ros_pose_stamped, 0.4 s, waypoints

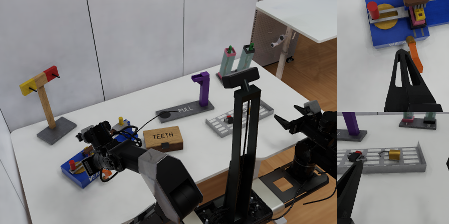R 126 -322 113, 100 3 -3, 3 -100 0, 97. L 225 379 135, 71 15 -69, 20 -98 -1, 0. Camera -504 504 922, 68 -36 -65, -48 -88 -1
right_pose: {position: {x: 0.1256, y: -0.3222, z: 0.1129}, orientation: {x: -0.719, y: -0.013, z: -0.695, w: 0.010}}
right_gripper: {position: 0.0970}
left_pose: {position: {x: 0.2249, y: 0.3793, z: 0.1351}, orientation: {x: -0.914, y: -0.089, z: -0.392, w: 0.044}}
left_gripper: {position: 0.0000}

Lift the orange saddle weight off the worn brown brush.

left_pose: {position: {x: 0.2230, y: 0.3795, z: 0.1419}, orientation: {x: -0.921, y: -0.105, z: -0.373, w: 0.041}}
left_gripper: {position: 0.0407}
